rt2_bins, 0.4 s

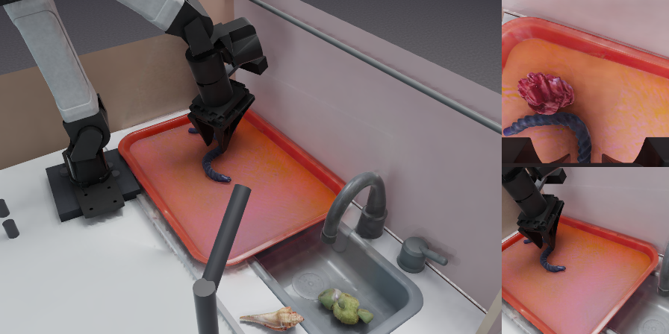R 232 -38 36, 28 11 -95, 40 -92 1, 36. Camera -44 -704 557, 36 69 -63, 88 -47 0

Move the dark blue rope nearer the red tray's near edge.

0 130 129 124 128 125 127 131
